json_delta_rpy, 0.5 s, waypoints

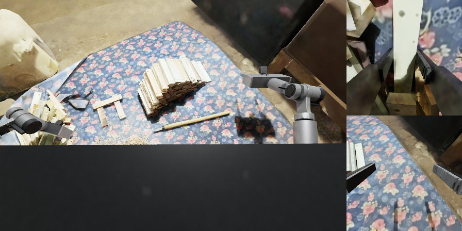R 653 -399 168, 73 -1 -68, -1 -100 1, 92. L 390 546 14, 4 3 -100, -26 -96 -4, 32. Base. Camera 145 -1 842, 40 -1 -92, -1 -100 0

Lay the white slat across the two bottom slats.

{"right": {"position": {"x": -0.1, "y": 0.3, "z": -0.3}, "rotation": {"roll": -0.1, "pitch": -0.4, "yaw": -0.1}}, "left": {"position": {"x": 3.1, "y": -0.9, "z": 4.0}, "rotation": {"roll": -0.2, "pitch": -0.9, "yaw": 0.0}, "grip": 0.00}}
